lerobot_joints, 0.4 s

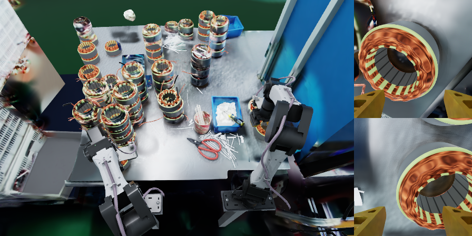R joints -18 107 80 -61 6 -23, 328 -355 84, 0 -10 -100, 8 -99 9, 53. L joints 31 55 36 -56 2 99, 161 321 94, 25 11 -96, -90 -35 -27, 57. Camera -183 48 898, 57 0 -82, -3 -100 -3
{"right_j1.pos": -18.4, "right_j2.pos": 107.4, "right_j3.pos": 80.1, "right_j4.pos": -61.3, "right_j5.pos": 5.6, "right_j6.pos": -23.1, "right_grip.pos": 56, "left_j1.pos": 30.9, "left_j2.pos": 55.1, "left_j3.pos": 36.1, "left_j4.pos": -55.7, "left_j5.pos": 2.3, "left_j6.pos": 99.4, "left_grip.pos": 61}

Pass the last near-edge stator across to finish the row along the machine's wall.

{"right_j1.pos": -18.4, "right_j2.pos": 107.4, "right_j3.pos": 80.1, "right_j4.pos": -61.3, "right_j5.pos": 5.6, "right_j6.pos": -23.1, "right_grip.pos": 58, "left_j1.pos": 30.3, "left_j2.pos": 60.2, "left_j3.pos": 26.3, "left_j4.pos": -43.0, "left_j5.pos": 2.2, "left_j6.pos": 98.4, "left_grip.pos": 62}
